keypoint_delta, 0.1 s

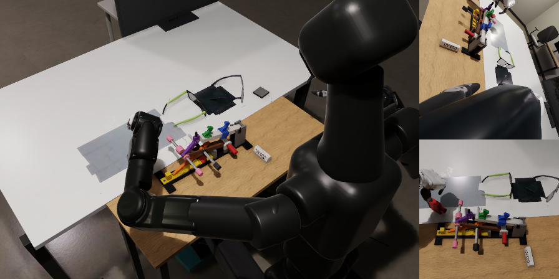R 337 856 1023, -88 47 -6, -40 -67 62, 27, tips -31 84 170, -32 135 177, -33 99 117, -52 101 114, -69 103 109. L -210 947 850, -27 96 -2, 2 3 100, 33, tips -7 85 174, -7 138 185, 6 98 122, 25 101 123, 44 103 122. Camera 1054, 0 74 68, 100 0 0

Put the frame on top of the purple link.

R500500500502503497498497503t500500500i500500500m500500500 L489513499528505511530507498t500501500i500499500
